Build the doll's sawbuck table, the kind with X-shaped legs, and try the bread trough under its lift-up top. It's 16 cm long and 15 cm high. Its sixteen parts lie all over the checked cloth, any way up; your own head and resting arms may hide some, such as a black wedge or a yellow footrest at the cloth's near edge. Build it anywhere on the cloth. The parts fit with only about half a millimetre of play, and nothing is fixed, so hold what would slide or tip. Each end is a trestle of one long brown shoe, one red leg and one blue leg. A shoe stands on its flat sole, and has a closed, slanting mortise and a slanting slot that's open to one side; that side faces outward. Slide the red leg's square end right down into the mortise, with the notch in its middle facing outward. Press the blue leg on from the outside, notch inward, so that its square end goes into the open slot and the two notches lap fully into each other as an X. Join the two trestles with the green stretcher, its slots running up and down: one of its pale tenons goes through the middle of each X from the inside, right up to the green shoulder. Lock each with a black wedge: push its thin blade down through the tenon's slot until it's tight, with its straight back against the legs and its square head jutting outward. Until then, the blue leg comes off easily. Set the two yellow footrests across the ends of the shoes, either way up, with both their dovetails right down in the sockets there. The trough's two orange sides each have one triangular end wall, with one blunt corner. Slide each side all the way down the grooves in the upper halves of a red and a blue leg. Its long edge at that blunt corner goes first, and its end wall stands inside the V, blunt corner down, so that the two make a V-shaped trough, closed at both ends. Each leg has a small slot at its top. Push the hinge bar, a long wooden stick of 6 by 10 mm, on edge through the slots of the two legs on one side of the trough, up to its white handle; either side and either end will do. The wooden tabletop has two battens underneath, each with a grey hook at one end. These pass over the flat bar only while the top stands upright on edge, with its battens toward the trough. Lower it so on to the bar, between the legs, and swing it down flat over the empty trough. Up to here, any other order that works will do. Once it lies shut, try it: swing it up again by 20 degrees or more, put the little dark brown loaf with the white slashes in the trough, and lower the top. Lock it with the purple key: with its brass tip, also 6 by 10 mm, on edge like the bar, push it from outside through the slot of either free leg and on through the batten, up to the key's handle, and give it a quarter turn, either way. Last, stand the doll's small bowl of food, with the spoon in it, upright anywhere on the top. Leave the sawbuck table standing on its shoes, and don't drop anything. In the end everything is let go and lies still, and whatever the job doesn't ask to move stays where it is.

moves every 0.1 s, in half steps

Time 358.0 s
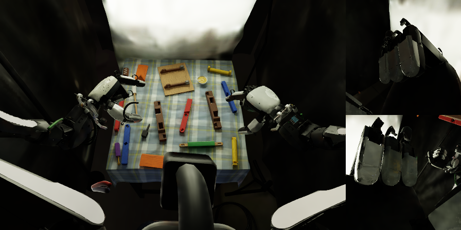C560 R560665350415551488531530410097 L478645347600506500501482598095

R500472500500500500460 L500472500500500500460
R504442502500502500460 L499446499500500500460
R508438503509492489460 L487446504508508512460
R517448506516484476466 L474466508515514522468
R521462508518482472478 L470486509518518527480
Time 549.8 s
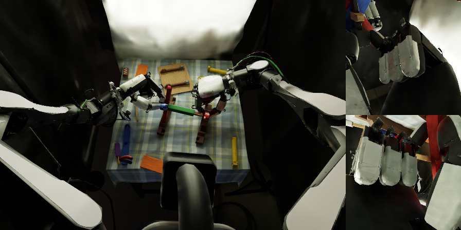C560 R537678357480560422596497473013 L495662359596497473527496596016

R489490491494500505491
R488490490494500505491
R488490490494498505491
R488490490494498505491
R488490490494500505491
R488490490494500505491
R489490491496500504491
R489492491496500504491
R488490490494498505491
R485490490493498504491
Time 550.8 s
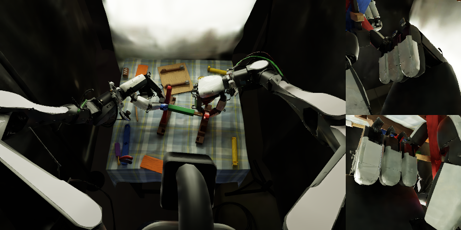C560 R537678357480560422596497473013 L495662359596497473527496596016

R483490491494500503491
R481490488494500503491
R481490488494500503491
R483490488496498504491
R483490488494498505491
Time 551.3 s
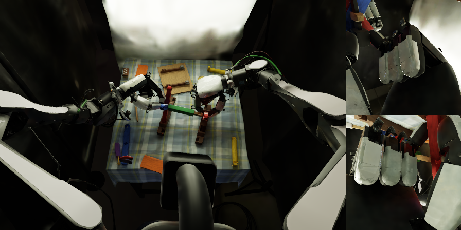C560 R536678357481560422596495473013 L495662359596497473527496596016

R483490488494498505491
R485490490494498505491
R485490490494498505491
R485492490494498505491
R486492488494500505491
R485490490494500505491
R488490490496500504491
R488490490496498504491
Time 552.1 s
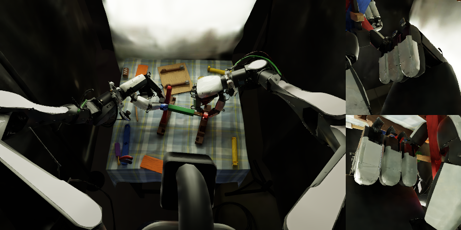C560 R536678357481560422596495473013 L495662359596497473527496596016

R488490490494498505491
R488492490494498505491
R485492490494500505491
R485490490494500505491
R488490490494498505491
R483490494496500504491
R479492495496500504491
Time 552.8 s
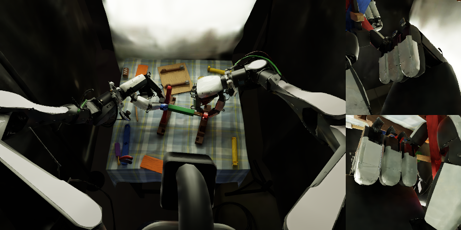C560 R536678357481560422596495473013 L495662359596497473527496596016

R476492495494500505491
R475492494494500505491
R472492493494498505491
R472492493494498505491
R472492493497500506491
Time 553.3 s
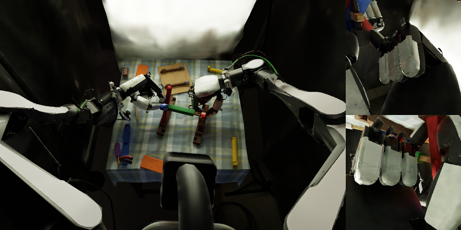C560 R534678357482559421596495473013 L495662359596497473527496596016

R472492493497500506491
R479492492494500505491
R480492491494498505491
R482492490494498505491
R483490491496500504491
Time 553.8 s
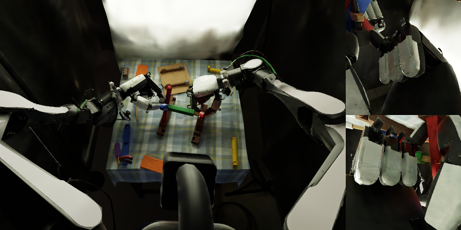C560 R533678358481559421596495473013 L495662359596497473527496596016

R483490491496500504491
R485490492496500504491
R486490491494500505491
R486490491496500507491
R486492491496498507491
R488492493496498504491
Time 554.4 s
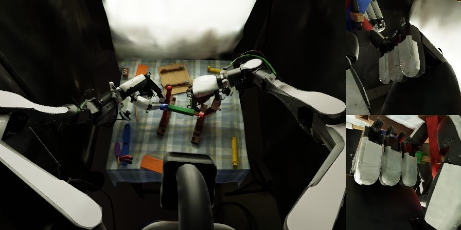C560 R533678358481559422596495473013 L495662359596497473527496596016

R485490492496500504491
R485490490494500505491
R486492491494500505491
R488492493496500504491
R486490491496498504491
R479490492494500505491
R475492494494500505491
R470492495497498506491
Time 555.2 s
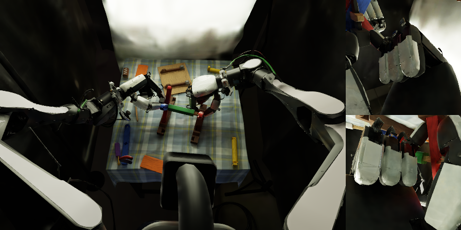C560 R532678358481559421596495473013 L495662359596497473527496596016

R469492496497498506491
R468492495494500505491
R468492495494500505491
R468492495496500504491
R468492495496498504491
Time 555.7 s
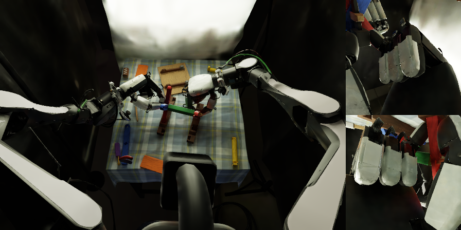C560 R528678359481559421596494473013 L495662359596497473527496596016

R473492495496498507491
R479492492496500507491
R483492491496500504491
R483492494496500504491
R485492495496500504491
R483492494496500504491
R482492492497500506491
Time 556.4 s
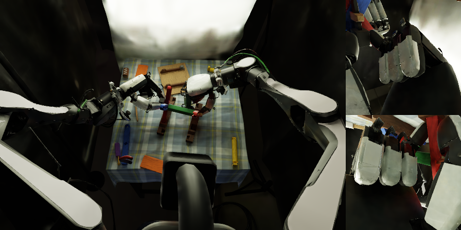C560 R528678359482559421596494474013 L495662359596497473527496596016

R483492491496500507491
R485492492496500504491
R485492495
R483492494496500504491
R485492492494500505491
R483492491496500507491
R483492491497500506491
R483492494
R485490495496500504491
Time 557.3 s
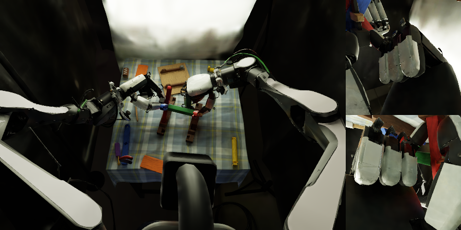C560 R528678359482559421596495474013 L495662359596497473527496596016

R485492495496500504491
R485496492496500504491
R485500492494500505491
R485500492496500504491
R486498494
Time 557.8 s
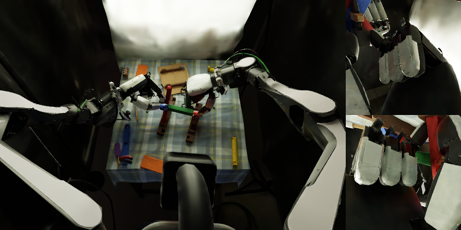C560 R528678359482558421596495474013 L495662359596497473527496596016

R483498494
R485496495
R485496495497500506491
R483496494497500506491
R485498492
R486498494
R486498494
R486498494
R485498492
R485498492
R486498494
R486498494
R485500495 L500500500500500500522
R486502497 L500500500500500500522
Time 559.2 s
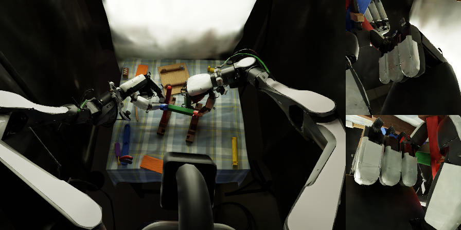C560 R527678359482558421596495474013 L495662359596498473527496596019

R486502497 L500500500500500500516
R486502497 L500496503501498499511
R486502497 L500496503501498499508
R485502495 L500496500499500499506
R485502495 L500496500499500499506
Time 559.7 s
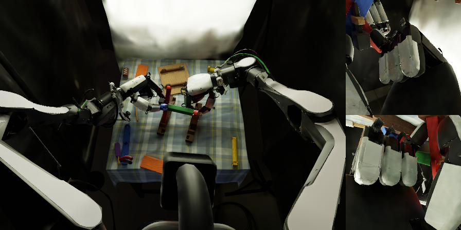C560 R527678359481557420597496474013 L495663359596498473527497596028

R486502497 L500496500500500500505
R486502497 L500496500501500499505
R486502497 L500496500501500499505
R485502495 L500496500500500500505
R486502497 L499496501500500500505
R486502497 L500496500501500499505
R486502497 L500498500501500499505
R486502497 L500496500500500500505
R486502497 L500496500500500500505
R486502497 L500496500501500499505
R486502497 L500498500500500497505
R486502497 L500496500499500499505
R486498494 L474498508500500500505
R485496492 L449500515503500500505
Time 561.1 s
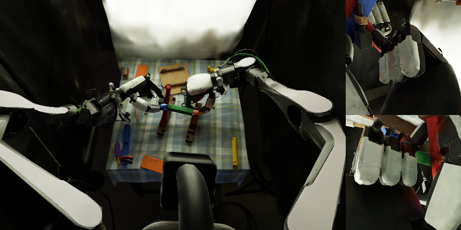C560 R527678359480557420596496474013 L493663358596497472528498596028

R488496493 L443506512514512509505
R490496493 L447508505521522516500
R490496493 L462506497525526518500
R490496493 L469504496525526518500
R490496493 L472504496524526516500
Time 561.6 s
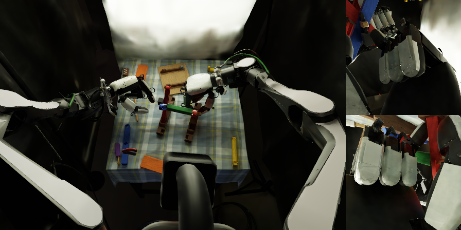C560 R527678360480558421596496473013 L483666357588515455547488588029

R492496494 L472504496524528516500
R493496493 L475504496524528516500
R495496494 L478504494524528516500
R495496494 L478504494522526518500
R495496494 L476504495523526519500
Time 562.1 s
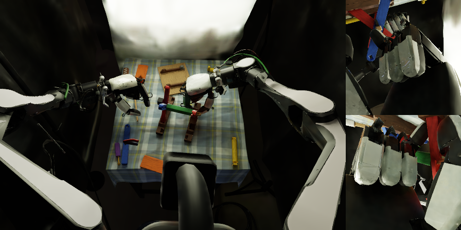C560 R526678360480558421596496473013 L478669355571538440569482571029

R495496494 L476502495525528518500
R495496494 L476502495524528516500
R495496494 L476502495522526518500
R495496494 L478502494522526518500
R497498494 L479502489521528516500
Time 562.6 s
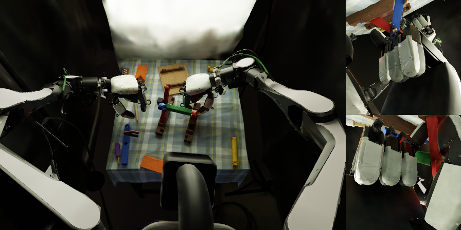C560 R526678359480558421596496473013 L473671352548559435586483548029

R499498496 L482502487521528516500
L481504488521528516500
L478502488521526516500
L478506485521528516500
L478506485521528516500
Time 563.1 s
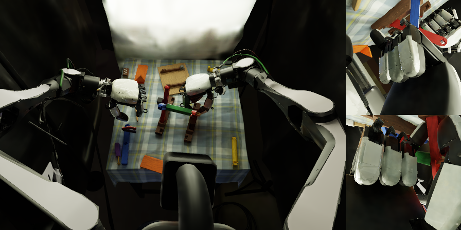C560 R526678359480558421596496473013 L468673349522576439597490523029

L476506487519526515500
L479504487517522512500
L482502490512516510500
L488504490508510509500
L489504491505506506500
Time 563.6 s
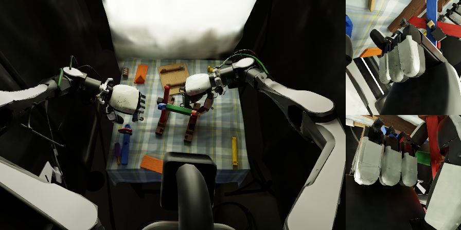C560 R526678359480558421596497474013 L464675346505584447600498506029

L490506490504506504500
L490506493506506503500
L490506493503506503500
L493502496
L496498498
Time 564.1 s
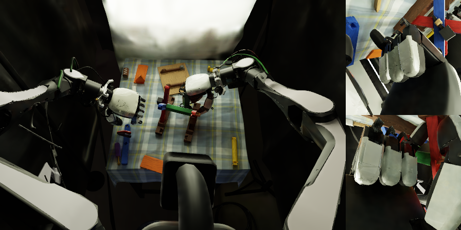C560 R526678359481558421596497474013 L463677345501586449600500502029

hold
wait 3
L499508493500498500508
L502518487500498500508
L503520483500498500507
L503512489499500499506
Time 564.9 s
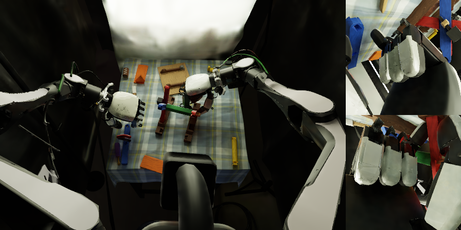C560 R526678359481558421596497474013 L463680343501586449600500502031

L503510492499500499505
L502510493500500500505
L502512490500498500505
L503510492499498499505
L503510492499500499505
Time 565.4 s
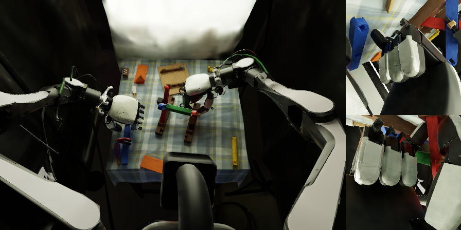C560 R526678359481558421596497474013 L462682341502586450600500503032

L502512493500500500505
L503508494500500500505
L504504496499500499505
L506500497499500499505
L504502499500500500505
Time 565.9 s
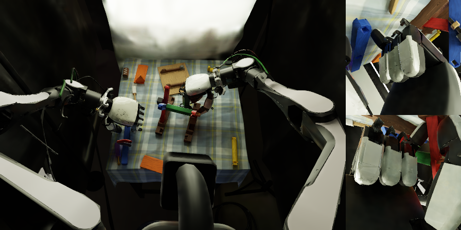C560 R526678359481558421596497474013 L462683341502586450600500503032

L503500500500500500505
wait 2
L500504500500500500465
L497508503500500500465
L500508503500500500479
L501506501500500500485
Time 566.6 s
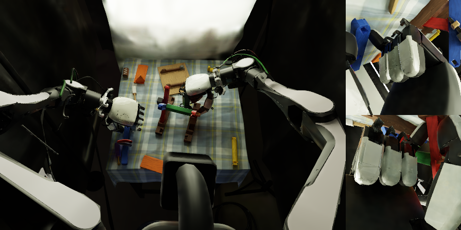C560 R526678359481558421596497474013 L463683341502586449600499503018

L503506500500500500485
L503506500500500500485
L503506500
L503506500
L503506500
L503506500
L503506500
L501504499
L501504499
L501504501
L500504503
L500504500
L501504499
R500500500500500500522 L504478499504500499490
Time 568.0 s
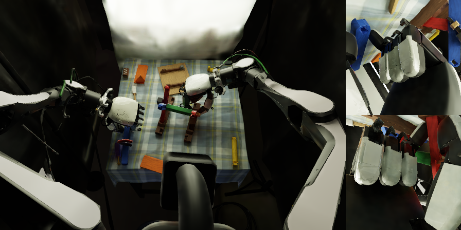C560 R526678359481558421596497474013 L463683341503586449600499503018

R500500500500500500522 L503452500509498495490
R500500500500500500516 L493428501516494496490
R500498503500502500511 L481414504520486498490
R501498504500502500507 L479432504516488499490
R503498503501502499506 L469448502517482506490
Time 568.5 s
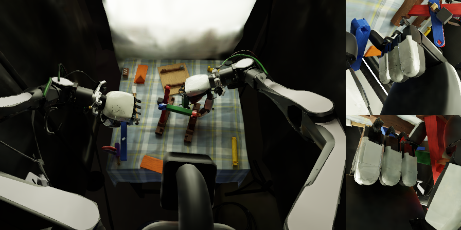C560 R525679358481557420597496474025 L461671341505592461600498510018

R504500504501502499505 L465456503522476512490
R512482527504504502505 L462458500524474516490
R521464552510508505500 L459460500522472518490
R518470546508510503500 L473472501514482512490
R517458544504516507500 L475476499512482510490
